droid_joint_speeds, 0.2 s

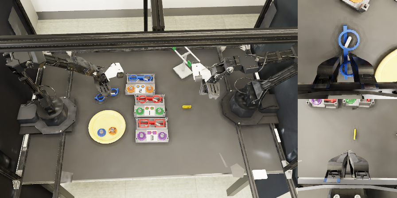R joints 2 -35 46 -1 60 1, -4 -230 180, 0 35 -94, 100 1 0, 0. L joints 23 -6 50 0 36 1, 113 215 35, 6 -16 -99, -92 -39 0, 16. Camera -628 38 1175, 52 -3 -86, -5 -100 0

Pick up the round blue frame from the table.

[0.00, 0.00, 0.00, 0.00, 0.00, 0.00, 1.00, 0.01, 0.03, 0.03, 0.00, -0.07, 0.01, 0.75]
